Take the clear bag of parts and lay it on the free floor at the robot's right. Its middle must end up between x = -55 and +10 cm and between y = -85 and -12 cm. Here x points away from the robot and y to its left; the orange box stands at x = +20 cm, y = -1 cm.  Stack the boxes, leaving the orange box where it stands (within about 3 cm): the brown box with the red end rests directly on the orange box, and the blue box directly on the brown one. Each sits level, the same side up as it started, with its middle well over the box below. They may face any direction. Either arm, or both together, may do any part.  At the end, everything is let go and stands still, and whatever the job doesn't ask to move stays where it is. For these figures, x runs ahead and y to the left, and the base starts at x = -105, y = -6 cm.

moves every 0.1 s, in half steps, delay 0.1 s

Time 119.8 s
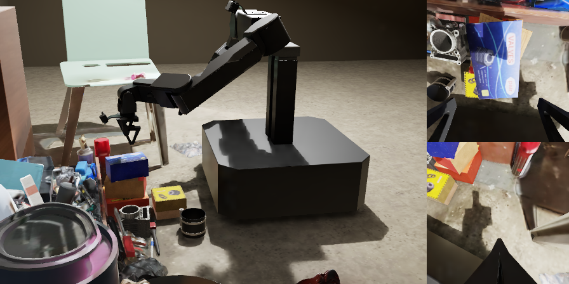C520 R463660769448577463443501582000e516600853 L420659681500600500464500593100e477595639

hold
hold
hold
hold
hold
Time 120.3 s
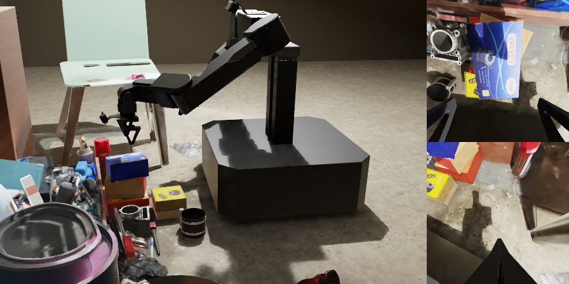C520 R463660769448577463443501582000e516600853 L420659681500600500464500593100e477595639

hold
hold
hold
hold
hold
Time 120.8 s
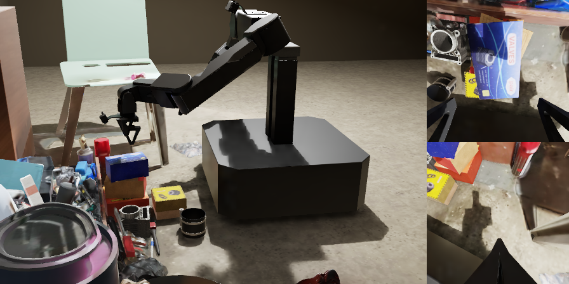C520 R463660769448577463443501582000e516600853 L420659681500600500464500593100e477595639

done
